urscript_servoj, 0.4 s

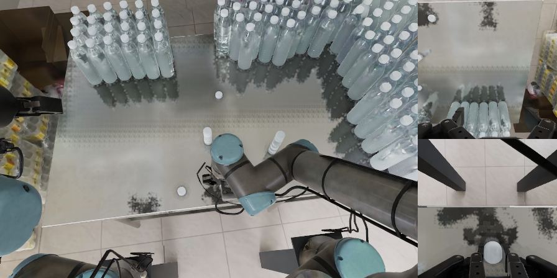R joints 115 -88 138 -140 -90 25, 275 -30 19, 0 0 -100, 0 100 0, 28. L joints 73 -126 112 -102 -82 -15, 373 363 413, 47 0 -88, 1 100 0, 87. Camera 55 27 866, 42 -3 -91, -11 -99 -2
servoj([2.0072, -1.5281, 2.4083, -2.4471, -1.5710, 0.4353]) # right
rq_move(174) # right
servoj([1.2674, -2.1939, 1.9465, -1.7884, -1.4390, -0.2599]) # left
rq_move(2) # left

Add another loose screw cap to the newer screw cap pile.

servoj([2.0072, -1.5652, 2.3917, -2.3933, -1.5710, 0.4353]) # right
rq_move(211) # right
